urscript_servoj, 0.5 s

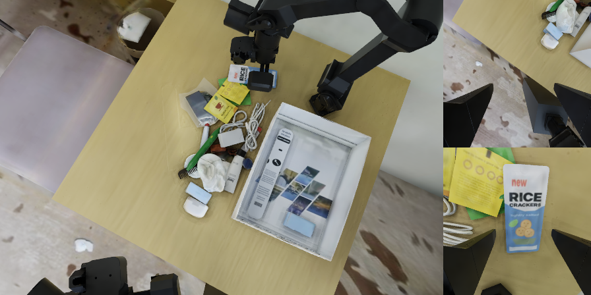R joints -51 81 42 -52 -2 -19, 203 -337 39, -1 4 -100, 28 -96 -5, 78. L joints 49 79 83 -83 9 40, 235 239 223, 13 -20 -97, -83 -56 0, 86. Camera 140 68 774, 9 -21 -97, -91 -41 0
servoj([-0.8840, 1.4187, 0.7390, -0.9071, -0.0430, -0.3293]) # right
rq_move(24) # right
servoj([0.8517, 1.3754, 1.4432, -1.4539, 0.1624, 0.6904]) # left
rq_move(1) # left

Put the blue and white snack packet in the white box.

servoj([-0.8767, 1.4231, 0.7102, -0.8726, -0.0337, -0.2994]) # right
rq_move(23) # right
rq_move(0) # left
